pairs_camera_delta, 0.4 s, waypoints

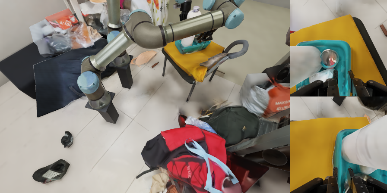R 389 -407 951, -24 28 93, -27 -94 22, 21. L 302 -539 1040, 9 76 65, -24 -61 75, 22. Camera 1157, -5 -52 -86

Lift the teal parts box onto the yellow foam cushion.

R: position x=+11 y=-6 z=-60 rotation rx=+0.0 ry=+0.2 rz=-0.1 grip=+34 | L: position x=-12 y=-52 z=-34 rotation rx=+0.0 ry=+0.4 rz=-0.3 grip=+66
